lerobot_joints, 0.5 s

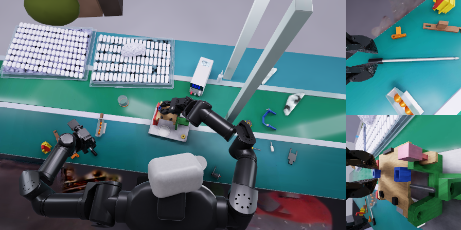R joints -64 -19 77 -72 143 -32 -32, 536 98 130, 14 69 -71, -98 18 -2, 22. L joints 10 74 -11 -95 142 30 72, 277 509 57, -11 19 -98, 69 -69 -21, 21. Camera 49 -5 1389, 34 2 -94, 5 -100 0
{"right_j1.pos": -64.3, "right_j2.pos": -18.9, "right_j3.pos": 77.0, "right_j4.pos": -72.0, "right_j5.pos": 142.8, "right_j6.pos": -32.4, "right_j7.pos": -32.3, "right_grip.pos": 24, "left_j1.pos": 9.7, "left_j2.pos": 74.2, "left_j3.pos": -11.5, "left_j4.pos": -95.1, "left_j5.pos": 141.7, "left_j6.pos": 30.0, "left_j7.pos": 72.2, "left_grip.pos": 23}

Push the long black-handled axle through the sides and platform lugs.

{"right_j1.pos": -64.3, "right_j2.pos": -18.9, "right_j3.pos": 77.0, "right_j4.pos": -72.0, "right_j5.pos": 142.8, "right_j6.pos": -32.4, "right_j7.pos": -32.3, "right_grip.pos": 0, "left_j1.pos": 11.0, "left_j2.pos": 73.9, "left_j3.pos": -9.0, "left_j4.pos": -93.4, "left_j5.pos": 147.7, "left_j6.pos": 31.5, "left_j7.pos": 72.2, "left_grip.pos": 24}
